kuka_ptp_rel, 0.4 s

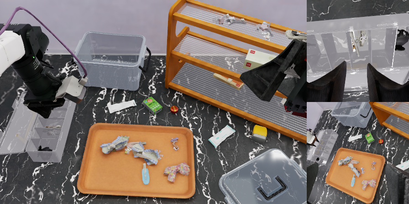R joints 5 47 63 -30 -21 27, 261 -205 362, 88 43 -21, 28 -82 -49, 92. L joints -2 118 103 -77 14 95, 389 289 106, -4 -24 -97, -99 11 1, 27. Camera -115 -3 734, 65 0 -76, 1 -100 0

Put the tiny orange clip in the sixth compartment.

L: PTP_REL {A1 -6.50, A2 -4.32, A3 -7.89, A4 10.79, A5 -0.57, A6 -23.73}
L: GRIP(28.2)
